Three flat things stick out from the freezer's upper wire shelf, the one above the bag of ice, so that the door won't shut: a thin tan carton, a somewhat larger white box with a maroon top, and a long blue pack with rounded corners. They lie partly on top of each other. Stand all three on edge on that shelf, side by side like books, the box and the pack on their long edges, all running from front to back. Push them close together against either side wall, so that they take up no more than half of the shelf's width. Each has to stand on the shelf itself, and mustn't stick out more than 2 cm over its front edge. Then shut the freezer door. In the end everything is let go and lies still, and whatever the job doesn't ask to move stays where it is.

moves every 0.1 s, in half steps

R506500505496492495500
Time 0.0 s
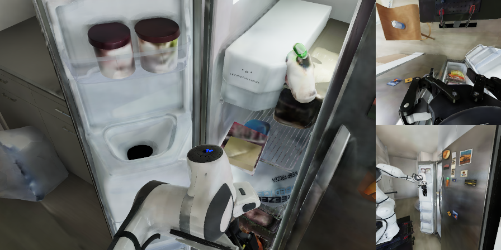C543 R521701344522597488417525549088e460627241

R511502510491484491500
R520502517484472483500
R527502525478464477500
R532502534475458474500
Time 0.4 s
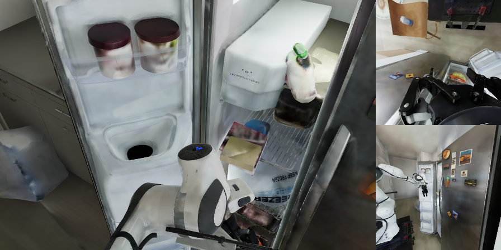C543 R523702345531594484414535537088e460626243

R533500540475456474500
R534500543475454474500
R536498543475454474500
R533498544474454473500
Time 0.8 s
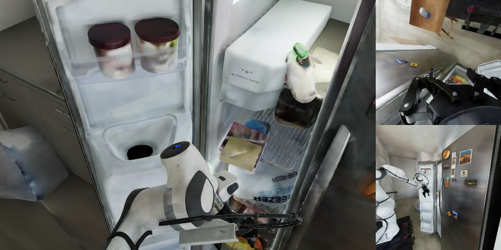C543 R527702349547586480414550513088e462626248

R533496544474454473500
R530496547474454475500
R530498547474454475500
R528498546474454475500
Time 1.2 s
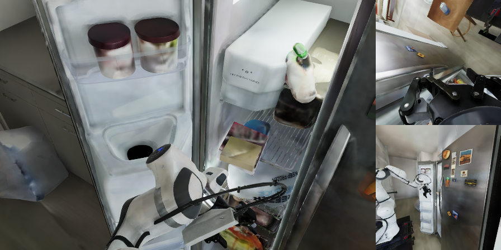C543 R531702355562576481422561487088e463625253

R526500545474454473500
R523502543474454473500
R521504542473454475500
R519504541473452475500
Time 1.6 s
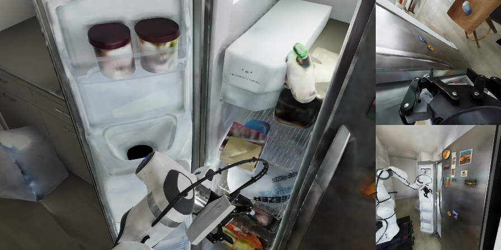C543 R535703361575564486436567463088e464625256

R519504541474452475500
R517502541474452475500
R516502540473454475500
R513502540473454475500
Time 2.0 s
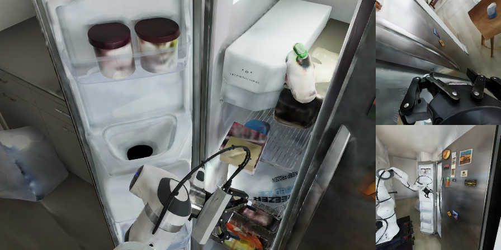C543 R537703367585553496455568442088e465625258

R512504542473454475500
R509504543473454475500
R509504543473454475500
R507504542473454475500
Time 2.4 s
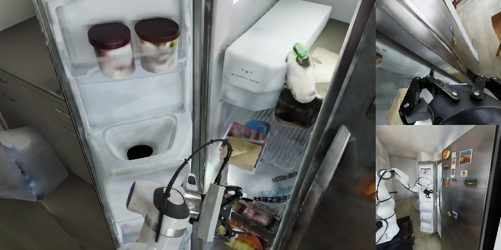C543 R539704373591541510479564426088e466625259

R507504542473454475500
R509504543473454475500
R512504542473456475500
R512506542472456476500
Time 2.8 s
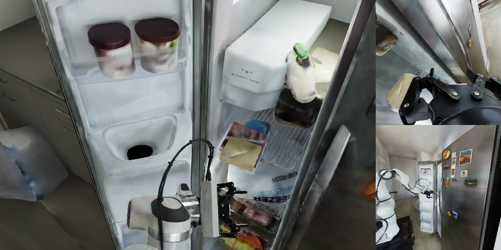C543 R539704380592530526506555416088e466625260

R512506542472456476500
R510506541470456475500
R507506542470458475500
R507508542470458475500
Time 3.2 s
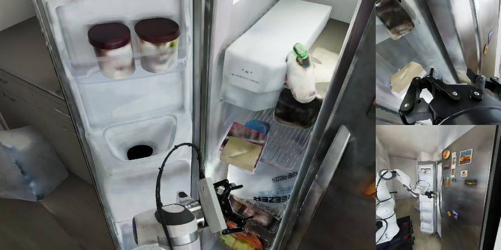C543 R540704387588522542531540414088e468625262

R505508543472458476500
R504508545472456476500
R504508545472456476500
R505508543472460476500
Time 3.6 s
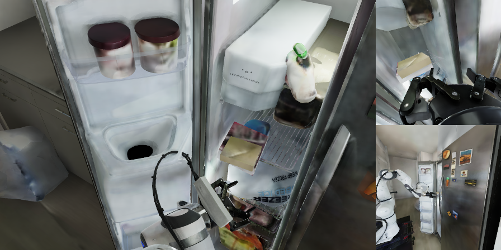C543 R540705394580517558553524419088e470625263

R506506541474464480500
R505504539478470482500
R505502530485480490500
R505502525487484491500
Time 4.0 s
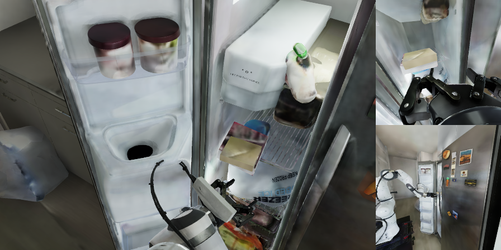C543 R540706398573516567566511425088e471626265

R503500524488484492500
R504500527487482491500
R507502526487482491500
R508502524487482491500
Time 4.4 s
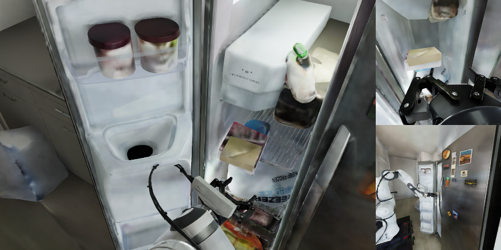C543 R539706401569515571571505430088e472626266

R509502518489486494500
R509502514490492497500
R509500509494496499500
R506500505496496500500
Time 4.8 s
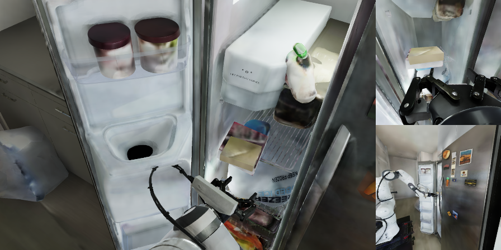C543 R539706402566516573574501433088e473626267

R506500505
R507500504
R507498504
R505500503
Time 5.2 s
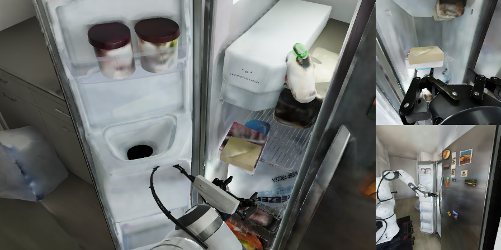C543 R540706403565517574575500434088e474626267

hold
hold
hold
hold
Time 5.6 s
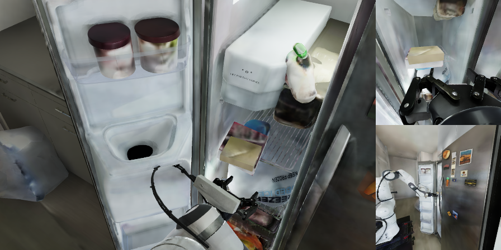C543 R540706403565517574575500434088e474626268

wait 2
Re498500499
R499500502503500504500e500500500
R499502502507502508500e504500502
R498506504512502515500e507502504
R498512508519504524500e510502507
R494518511524504528500e511502513
R492522516528504533500e514504516
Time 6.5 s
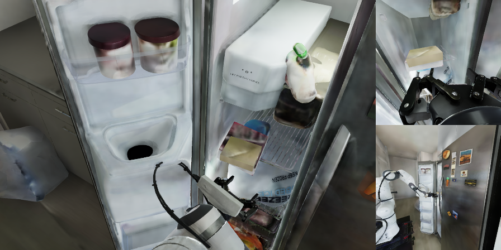C543 R540708403565518574573512433088e475626268

R493524517533504537500e514504521
R494526520536506539500e515506523
R494526520538508540500e513506527
R495526522541508544500e509508530
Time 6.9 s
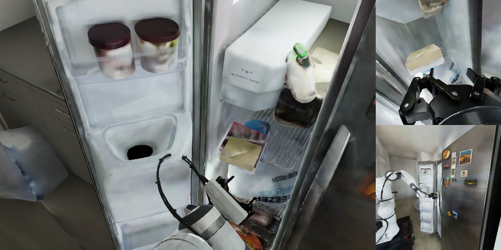C543 R540712405563520575567536435088e477627271

R495526522543508543500e508508531
R497524523545508544500e503508533
R497522523545510544500e497508537
R494518524546508542500e490508537
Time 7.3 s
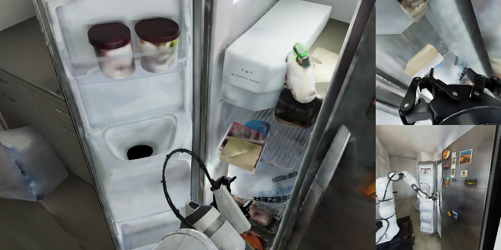C543 R540717407562520576553561441088e478628275

R491512527547508540500e482508538
R490504528549506541500e476508537
R490498528550506539500e473508535
R491490527549506536500e470508532
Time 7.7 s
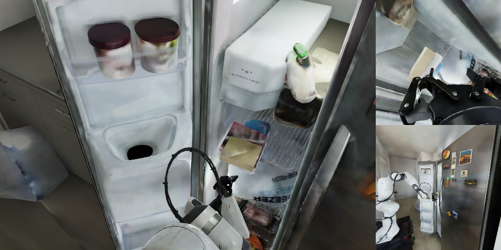C543 R539719410560517578535582454088e476629279

R492484525547504536500e467508528
R492478525546502533500e465506525
R492470525547502531500e464506522
R489464526545500530500e464506517
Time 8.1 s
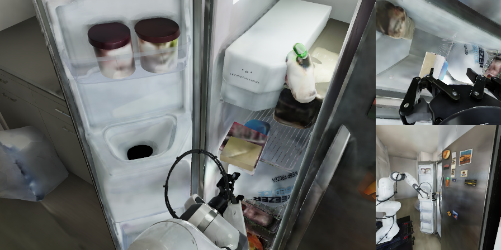C543 R538717413559512580519594471088e472630282

R487460525543498527500e463504515
R486458522540498523500e465504511
R487456520536498521500e467504508
R486458518534496517500e470502505
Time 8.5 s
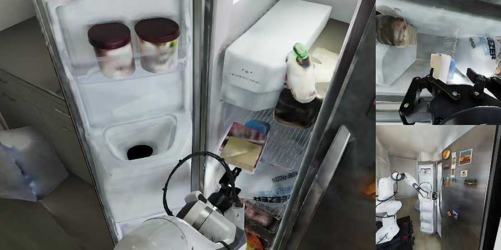C543 R537712416558507581506599487088e468630283

R487462516528496515500e473502504
R489466512524496510500e478502502
R489474508519498507500e482502500
R491480504514498503500e487500500
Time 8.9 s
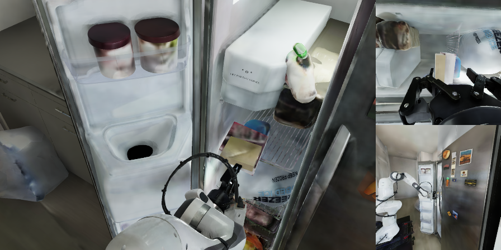C543 R537709417557504582500600495088e465630284

R492484503512498502500
R494486503511498501500
R494488503509498500500
R492488503510498498500
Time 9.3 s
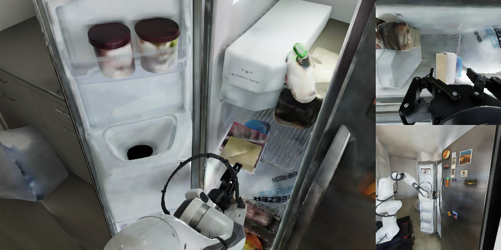C543 R537708417556503583499600497088e465630284

R493492501507498499500
R494498499
R497502496
R500504496
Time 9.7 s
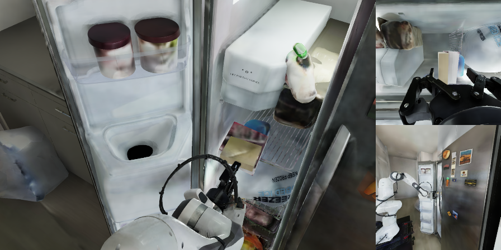C543 R536707418556500583500600500088e464631284

R500502496
R502502496
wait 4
R505500507
R510500516
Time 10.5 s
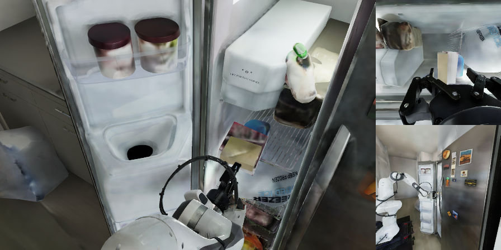C543 R536707418556500583500600500088e463631285

R518502530
R528502542
R532506551
R532514555
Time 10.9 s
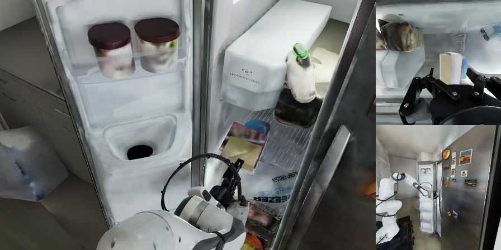C543 R538705420556498583500600503088e462632287

R530518556493500501500
R528520555493500501500
R526518550493500501500
R524518544492500503500
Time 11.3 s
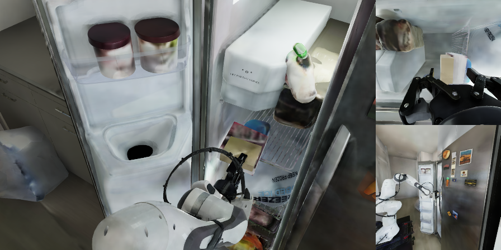C543 R542705426555497583501600503088e458636295

R518518534492500503500
R513518527494500503500
R508518520494500503500
R506520514493500505460
